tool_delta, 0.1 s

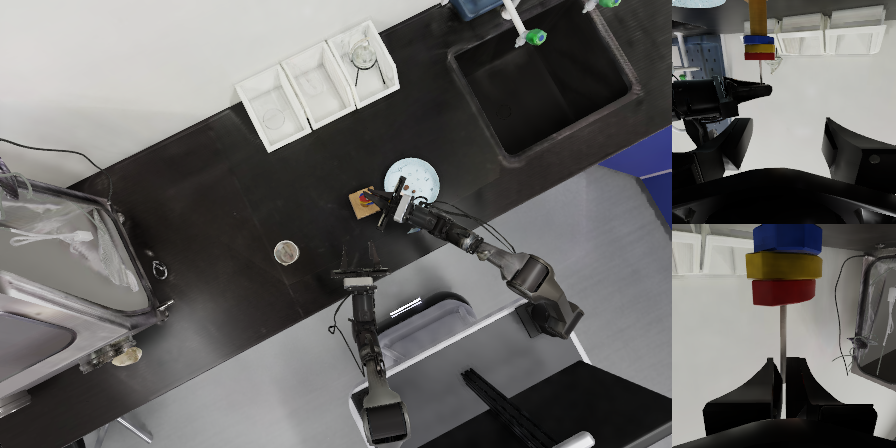R 95 1046 185, -91 1 42, -42 -1 -91, 2. L 64 1038 31, -4 9 99, -100 0 -5, 61. Camera 1237, 0 100 9, 100 0 0

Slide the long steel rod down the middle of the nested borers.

R517506500499498500498 L500500500500500500501
